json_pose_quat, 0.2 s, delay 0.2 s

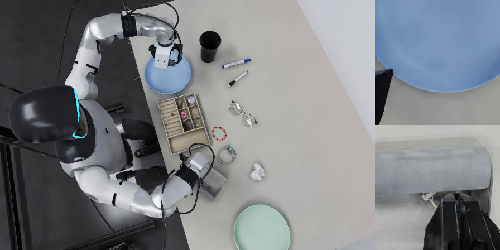R 260 -150 19, -14 3 -99, -58 81 10, 2. L 290 268 113, -1 1 -100, -91 41 1, 83. Camera 241 -213 913, 7 25 -97, 97 -26 0
{"right": {"position": [0.260, -0.150, 0.019], "rotation": [0.061, 0.308, -0.949, -0.035], "gripper": 0.002}, "left": {"position": [0.290, 0.268, 0.113], "rotation": [0.003, 0.544, -0.839, -0.005], "gripper": 0.083}}

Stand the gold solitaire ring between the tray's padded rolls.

{"right": {"position": [0.274, -0.150, 0.027], "rotation": [0.045, 0.131, -0.989, -0.048], "gripper": 0.000}}
